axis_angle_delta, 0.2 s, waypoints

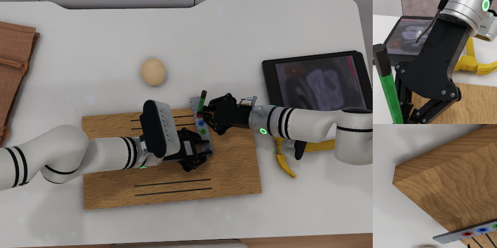R 388 -63 63, 30 72 -62, -92 39 0, 9. L 306 -61 59, 16 -75 -65, -98 -22 0, 20. Camera 150 13 853, 26 -4 -97, -3 -100 4

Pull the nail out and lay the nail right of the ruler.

right position: 0.0 0.0 0.0; rotation: -0.26 0.07 -0.96 0.1; gripper: 0.0
left position: 0.1 -0.9 -0.5; rotation: -0.32 -0.37 -0.87 0.4; gripper: 2.0
